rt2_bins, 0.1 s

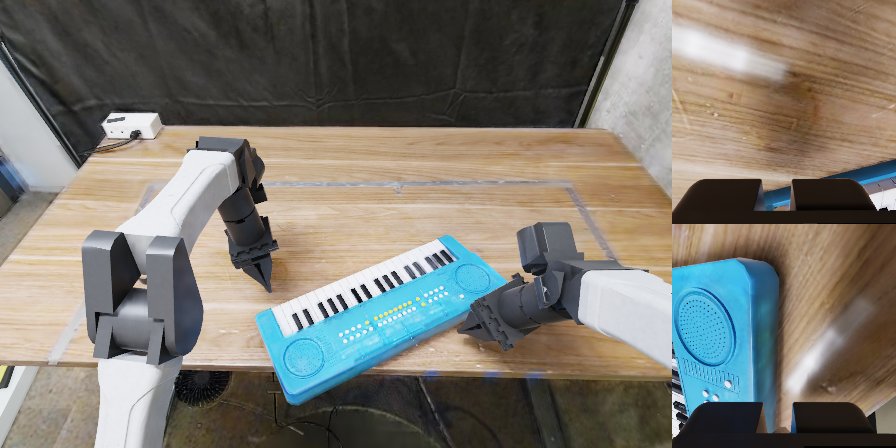R 343 -175 47, 37 18 -91, -79 -45 -41, 0. L 419 156 55, -8 -18 -98, 30 -94 15, 0. Camera 29 25 621, 69 2 -72, 1 -100 -1

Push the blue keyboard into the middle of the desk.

0 132 130 128 128 127 128 255 126 126 127 128 129 128 255
